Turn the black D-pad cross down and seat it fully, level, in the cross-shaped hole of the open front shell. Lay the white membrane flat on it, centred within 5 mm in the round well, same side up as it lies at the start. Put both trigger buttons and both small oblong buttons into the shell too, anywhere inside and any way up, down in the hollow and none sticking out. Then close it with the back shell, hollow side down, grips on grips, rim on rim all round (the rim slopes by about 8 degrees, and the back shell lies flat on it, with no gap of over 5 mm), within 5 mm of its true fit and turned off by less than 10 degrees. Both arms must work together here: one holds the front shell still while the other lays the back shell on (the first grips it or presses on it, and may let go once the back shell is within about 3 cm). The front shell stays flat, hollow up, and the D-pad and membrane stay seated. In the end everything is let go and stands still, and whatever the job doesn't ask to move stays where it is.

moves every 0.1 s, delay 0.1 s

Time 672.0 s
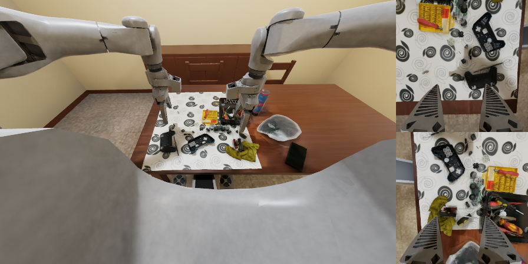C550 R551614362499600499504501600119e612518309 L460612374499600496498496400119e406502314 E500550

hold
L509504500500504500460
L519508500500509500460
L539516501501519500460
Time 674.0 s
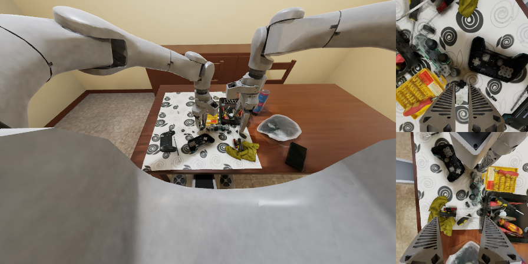C550 R551614362499600499504501600119e612518309 L507637373496600498433496426035e445507329 E500551

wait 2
L500503500500497500500
L500505500500494499500
L500507500500496500500
L499507499e507497500
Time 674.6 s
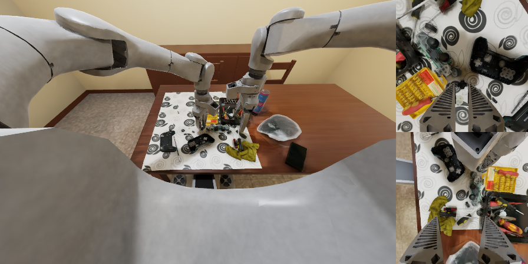C550 R551614362499600499504501600119e612518309 L507639373497600498436496423035e445508329 E500551

L499506499e508494500
L501501502
L502500502
hold
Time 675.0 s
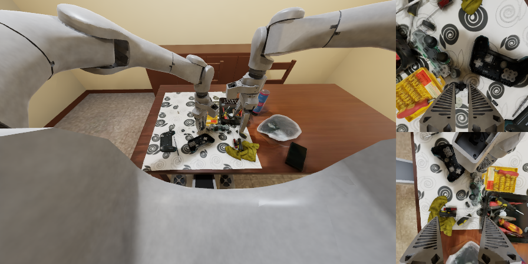C550 R551614362499600499504501600119e612518309 L507641373496600498436496423035e447507329 E500551

L500502500
L500502500
L500502500e506494500
L500502499e507493499
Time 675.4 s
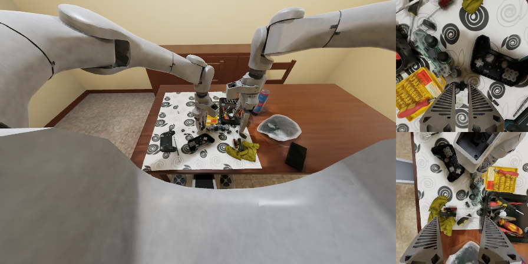C550 R551614362499600499504501600119e612518309 L507641373496600498436496423035e447507329 E500551

L500500500
L500500500
L498504500
L498502500
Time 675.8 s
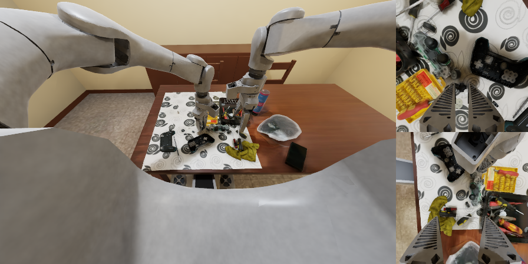C550 R551614362499600499504501600119e612518309 L507641372497600497436496423035e447507329 E500551

L498501501
L498501502
L498501502
L498501502
L498500501
hold
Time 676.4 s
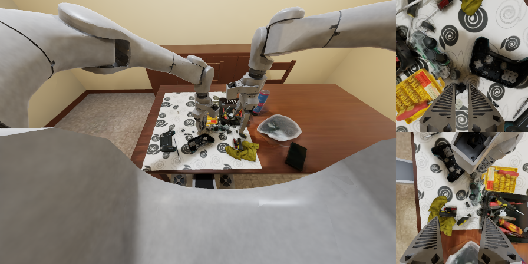C550 R551614362499600499504501600119e612518309 L507641372497600498436496423035e447507329 E500551

hold
hold
L500500501500500500484
L500500501500500500484
L500500500500500500492
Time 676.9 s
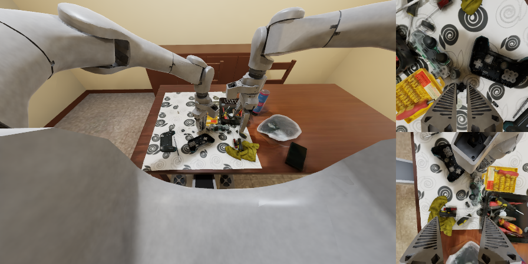C550 R551614362499600499504501600119e612518309 L507641372497600498436496423024e447507329 E500551

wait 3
L500500500500500500506
hold
R497498499497503503460 L500495500
R493496498494506506460 L500490500
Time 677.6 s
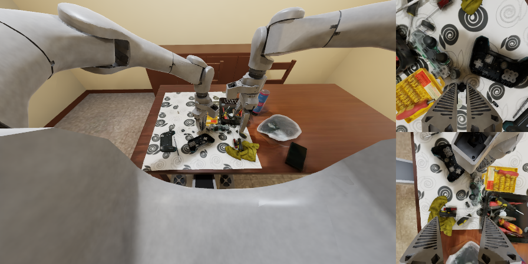C550 R550613362496600497507503600088e613518309 L507640372496600498436496423023e446505329 E500551

R487492494488512513460 L499478498499498498500
R482489491483517517461e502499498 L499469496498497495500
R481489492481520519469e502499499 L495461488497492487500
R480484499482520519492 L491458480495488480500e428479481
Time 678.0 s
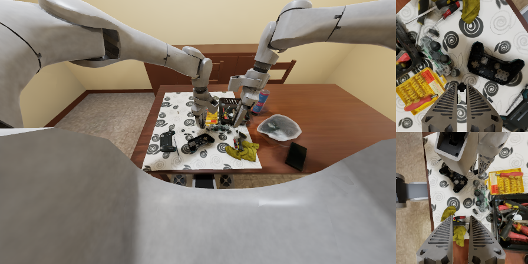C550 R543610357474594480523527594032e613520308 L507630369505600495439499421024e436502326 E500551

R480484498482520519500 L486457477494484475500e414487468
R480487493480519519500 L486455477494483473500
R481488492480519519500e504512495 L486454474493483472500
R480488493480520520500e506513492 L486455473493483472500
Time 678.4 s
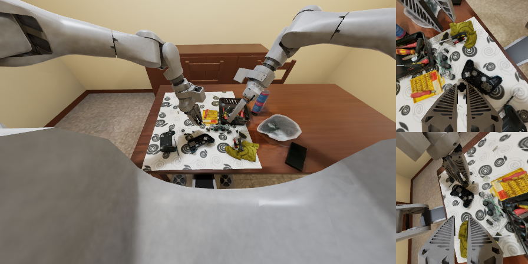C550 R532602353439572467535562571034e614525307 L503609358546588492463511408023e403500309 E500551

R482486497481520519500 L489457476493485472500
R482488495481520519500 L492460477492487471500
R482488493480520519500 L500467484491492470500
R484491492479520518500 L506473489490497470500
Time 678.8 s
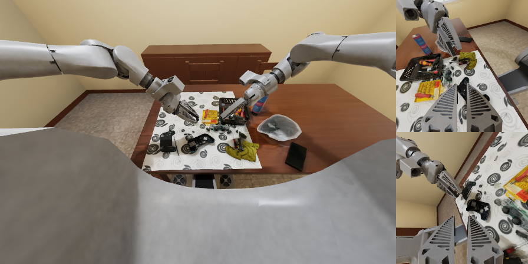C550 R523595351416546471530584546034e617531302 L502594351575566492480511403023e388506295 E500551

R484491492479520518500 L510479491489501470500
R484491492479520518500 L513482492489503470500
R484492491480519518500 L515485492489504470500
R484492491481518518500 L515486491489504471500
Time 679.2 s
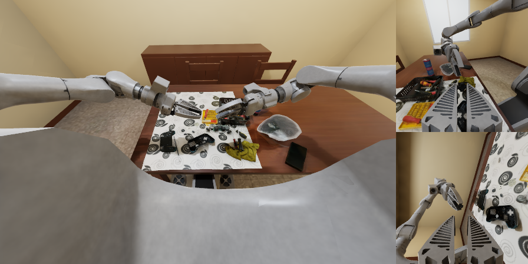C550 R513588349401511491510599510034e622540290 L506582348596522481480503402023e390519298 E500551

R488496493485514513500 L512491492492503478500
R493500494489510509500 L509496493495502485500e514532511
R497500497495505505500 L505498496497501493500
R499502497 L502502497
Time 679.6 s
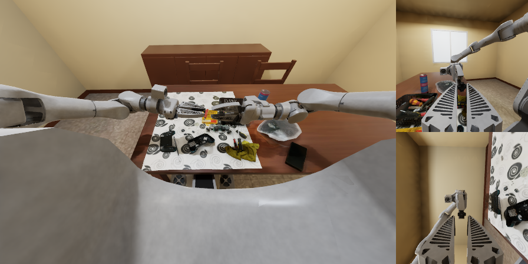C550 R510586347400499502499600497034e625543283 L509580346598504478478501402023e395528304 E500551

hold
hold
hold
hold
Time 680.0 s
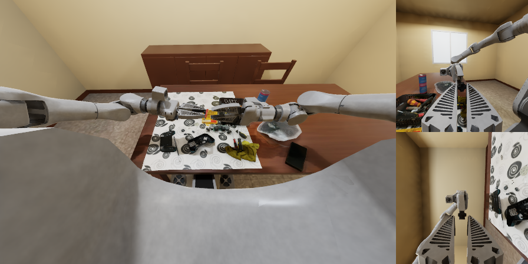C550 R510586347400499502499600497034e626543282 L509580346598503478478500402023e395530304 E500551

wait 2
R498501500500502500500
R495502500500503501500
R495502499500504502500
R494502499
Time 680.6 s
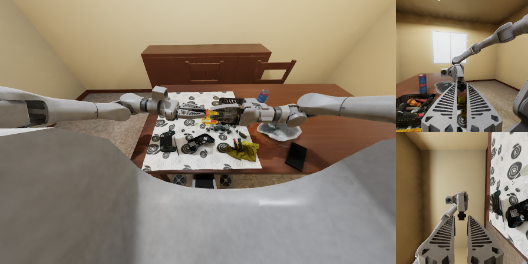C550 R509586347400497506497600497034e626544281 L509580346598503478478500402023e395530304 E500551

R494501499
R494500500
R496500500
R495500500
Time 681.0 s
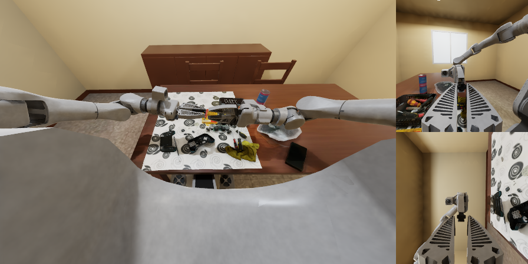C550 R507587347400497507497600497034e626544280 L509580346598503478478500402023e395530304 E500551

R494500500
R493500499
R495500499
R495500499
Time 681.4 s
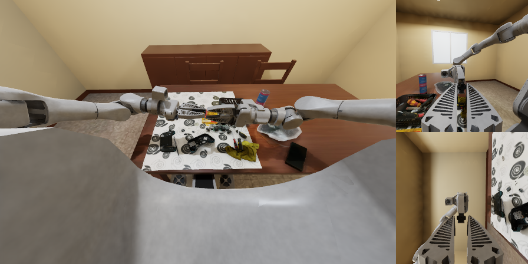C550 R505587347400497507497600497034e626544280 L509580346598503478478500402023e395530304 E500551

R494500500
R494500500
R496500500
R498500499
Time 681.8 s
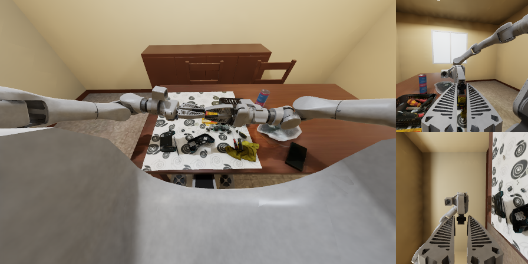C550 R503587347400497507497600497034e626544281 L509580346598503478478500402023e395530304 E500551

hold
hold
hold
hold
R499500500500500500485
